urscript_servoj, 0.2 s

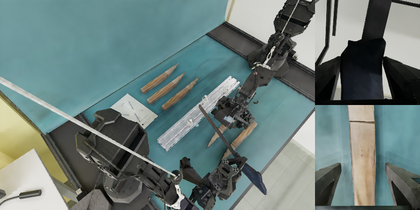R joints 11 28 3 0 58 10, -88 -21 25, 0 2 -100, 100 1 0, 48. L joints -71 -1 54 -76 -76 -66, -226 182 194, -1 -100 -5, 20 -5 98, 45. Camera -211 496 792, 42 -37 -83, -66 -75 0
servoj([0.1897, 0.4868, 0.0461, 0.0067, 1.0123, 0.1790]) # right
rq_move(69) # right
servoj([-1.2327, -0.0148, 0.9395, -1.3222, -1.3222, -1.1457]) # left
rq_move(79) # left

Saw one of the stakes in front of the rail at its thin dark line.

servoj([0.1918, 0.4985, 0.0495, 0.0036, 1.0188, 0.1739]) # right
rq_move(72) # right
rq_move(254) # left
